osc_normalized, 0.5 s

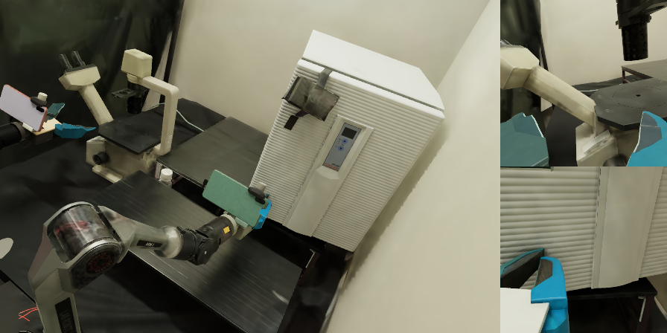R 507 -421 269, 97 -23 -4, -23 -97 -1, 0. L 507 238 228, 100 -8 4, -7 -99 -14, 143. Camera -241 -538 822, 83 21 -52, 40 -87 28

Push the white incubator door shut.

[-0.414, 0.033, 0.000, 0.001, 0.003, 0.009, -0.09, 0.000, 0.000, 0.000, 0.000, 0.000, 0.000, -1.00]
